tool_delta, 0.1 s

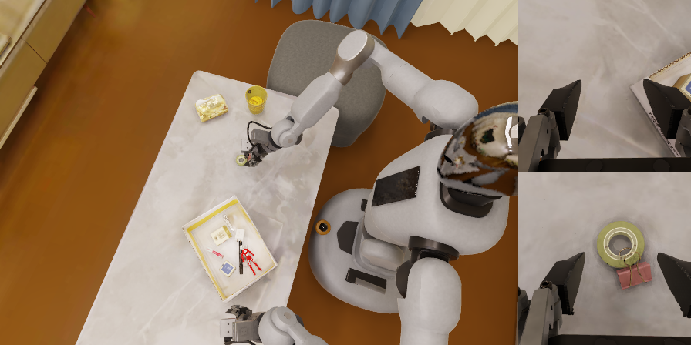R -46 1322 501, -50 87 2, 3 0 100, 65. L -87 1136 -117, -50 87 -3, -5 1 100, 58. Camera 1360, 1 95 31, 100 -1 0

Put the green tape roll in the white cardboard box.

R500501511500500500501 L500500500500500500501
